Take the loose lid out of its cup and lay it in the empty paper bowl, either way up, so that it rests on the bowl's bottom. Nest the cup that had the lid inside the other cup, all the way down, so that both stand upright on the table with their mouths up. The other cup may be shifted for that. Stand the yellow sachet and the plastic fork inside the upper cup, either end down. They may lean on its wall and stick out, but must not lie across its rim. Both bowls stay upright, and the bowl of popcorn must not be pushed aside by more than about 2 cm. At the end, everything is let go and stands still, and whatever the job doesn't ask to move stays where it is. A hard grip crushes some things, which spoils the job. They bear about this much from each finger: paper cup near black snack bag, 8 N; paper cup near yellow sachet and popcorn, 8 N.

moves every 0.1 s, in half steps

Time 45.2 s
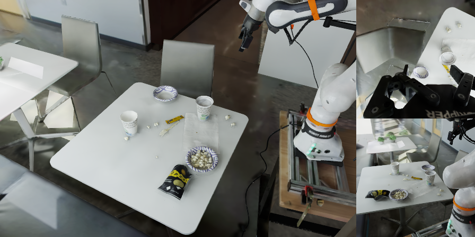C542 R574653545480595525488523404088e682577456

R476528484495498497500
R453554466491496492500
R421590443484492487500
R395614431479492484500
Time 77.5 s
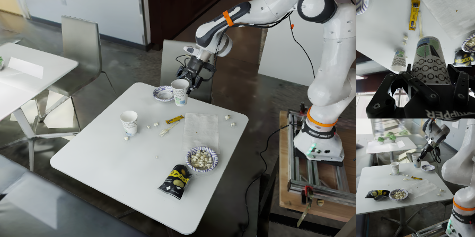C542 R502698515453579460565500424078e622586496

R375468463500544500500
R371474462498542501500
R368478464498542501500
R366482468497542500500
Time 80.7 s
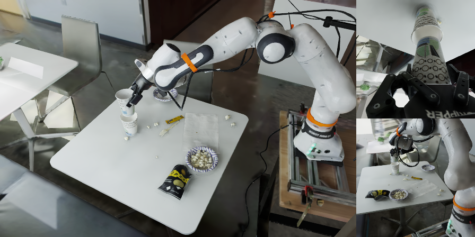C542 R440702498439579494510500400078e585613478

R490532506
R491536505
R493536504
R493536504
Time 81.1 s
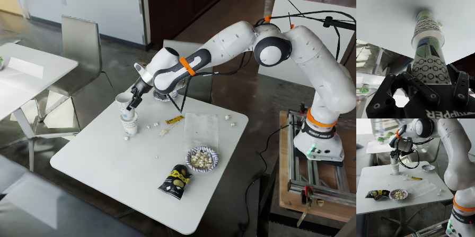C542 R439707499440580494510500400078e583617479

R494534502
R494534502
R496532501
R496532501
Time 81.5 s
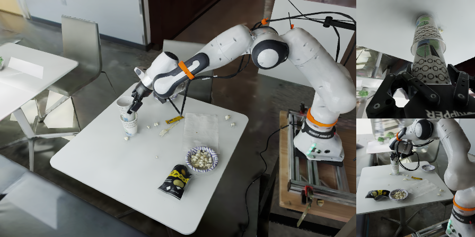C542 R440713499441580494509499400078e581620479

R497530500
R499530498
R500528500
R502526499
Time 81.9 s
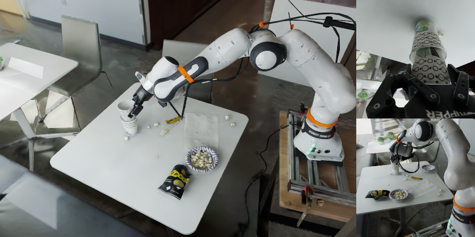C542 R440718498440580494509499400078e580622479

R503522500
R504518499
R507514499
R509512498
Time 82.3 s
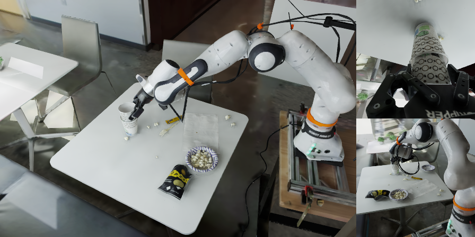C542 R440722498440580494509499400078e580624480

R509508498
R510504499
R508502501
R508498501
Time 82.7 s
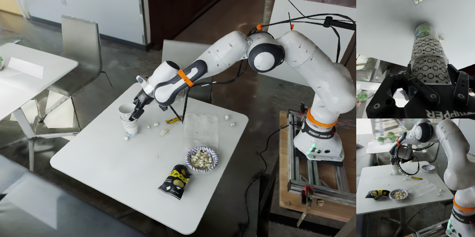C542 R440723498440580494509499400078e580624481

R508498501503498503510
R507498499503498503510
R509498498501498502508
R509498498
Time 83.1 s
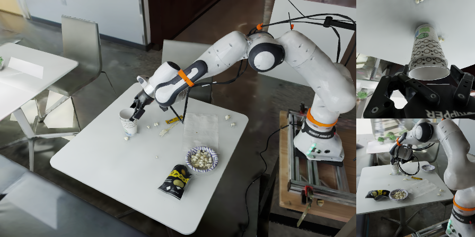C542 R441723498439579494510500401088e580624481

R507498499
R506496500
R504494499
R503494497
